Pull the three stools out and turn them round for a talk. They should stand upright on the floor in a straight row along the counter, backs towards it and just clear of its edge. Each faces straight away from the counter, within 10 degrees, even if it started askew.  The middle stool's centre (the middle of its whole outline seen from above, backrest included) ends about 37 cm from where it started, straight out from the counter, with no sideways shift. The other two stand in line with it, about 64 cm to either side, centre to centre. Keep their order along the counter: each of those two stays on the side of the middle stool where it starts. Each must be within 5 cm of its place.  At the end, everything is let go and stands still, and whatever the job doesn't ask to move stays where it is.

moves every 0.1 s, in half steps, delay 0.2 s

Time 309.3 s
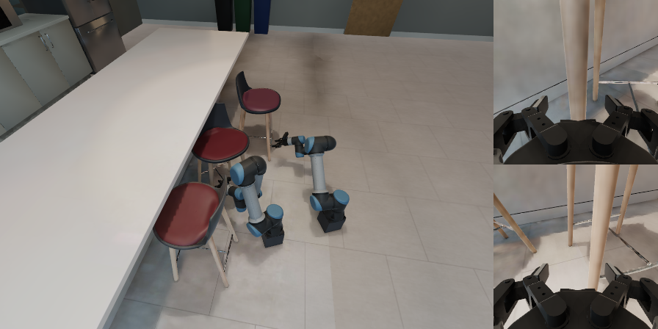C545 R560872681420547536544507589084 L436852545427532561567516572085

R432484364502522492500 L501364449487494540500
R430486364503518495500 L493362447483492541500
R430486364504514499500 L488362443481488542500
R432486364504510499500 L486362443481486541500
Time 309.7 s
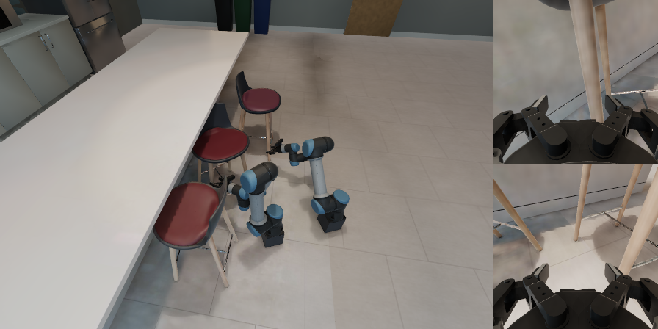C545 R546870653431553550560502580084 L438827534419517556558537572085

R435486363504508501500 L486362443482482539500
R435486363504506501500 L486360443485480535500
R435486361503504503500 L490360444488478530500
R435484361503502505500 L491358446493478527500
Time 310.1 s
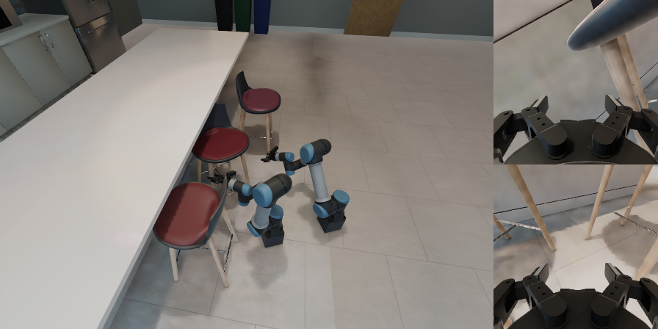C545 R535869631434552555564500577084 L435805524412504548541556572085

R433486362502500507500 L495358447496478524500
R430486364502498507500 L497358448498480522500
R428488365502496509500 L502360447503480519500
R426488365502494509500 L504360445506480518500
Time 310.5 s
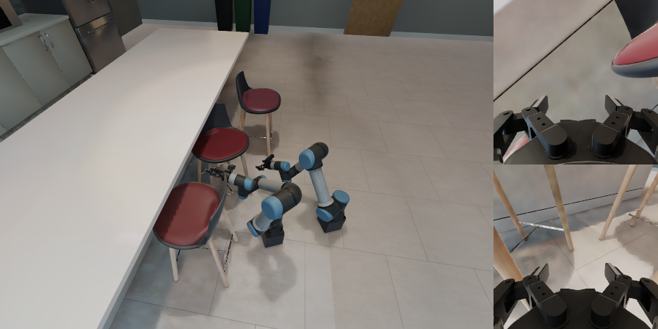C545 R523866606433549556565501576084 L434779514407490535520565573085

R419492369501492511500 L507362444506480516500
R413494374501492511500 L509362440507480514500
R403498383501490513500 L510364439507480512500
R393498389501488513500 L513366435508480510500
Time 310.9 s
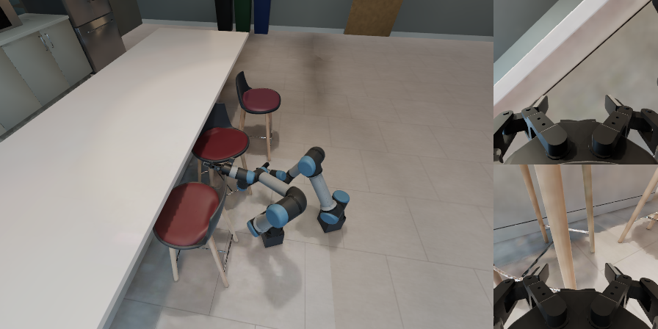C545 R509864582428544554561503579084 L435753503405479522503564577085

R379500402499486512500 L513370427508478510500
R374500413498486514500 L514376417508476510500
R367502426498486514500 L513388402506472508500
R363504431500484515500 L514398392503470505500
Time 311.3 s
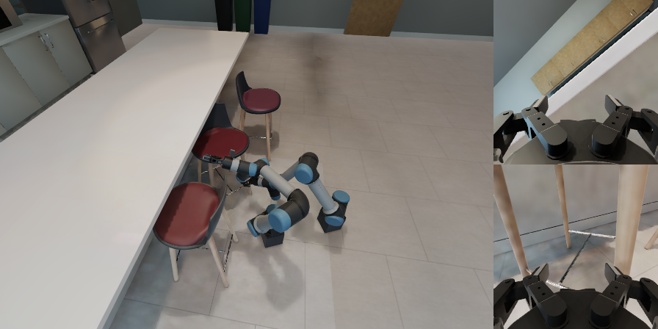C545 R489864563421538548555508583084 L437729491405471507488560579085

R359504440501484513500 L511424395501470504500
R358506444500482515500 L509444403499470504500
R374506452499484512500 L507468427498476501500
R393506459499486510500 L504478445498482499500
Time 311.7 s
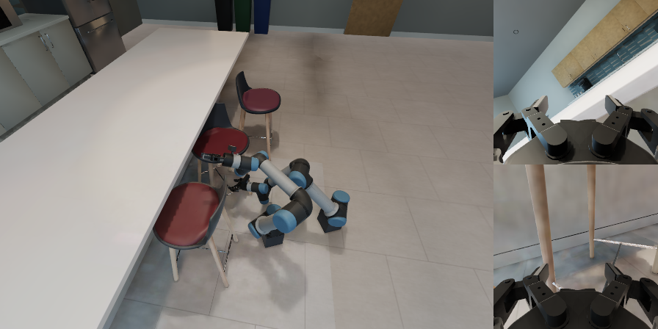C545 R463864551413530540545512588084 L439712472406467489471557577085

R425506472500492506500 L501492473498492499500
R442506478500494506500 L499496489
R473506487
R487506493
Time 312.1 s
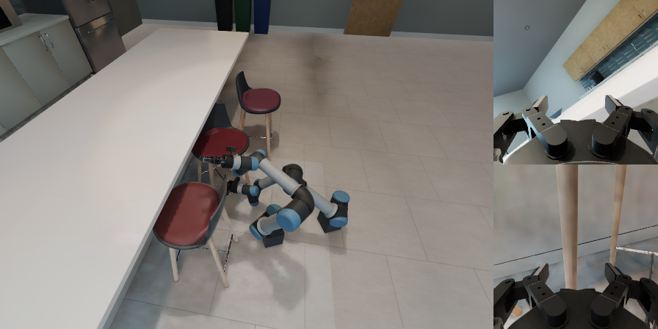C545 R445864544409524534538515591084 L440708463408467480463558573085

R499506496
R499504498
R499502498
R499502498
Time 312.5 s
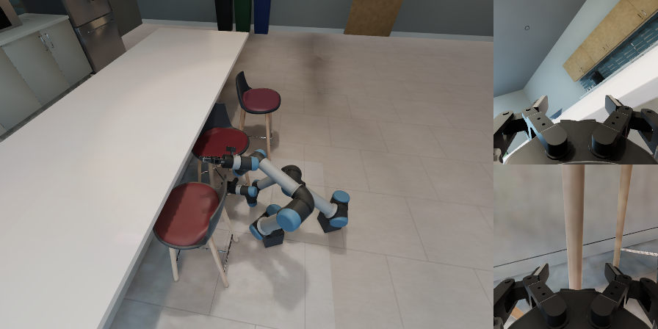C545 R443864544408523533537515592084 L440708463408467480463558573085

hold
R482506504
R466512510499498498500
R443518518
R434522522
R429522525
R436520524
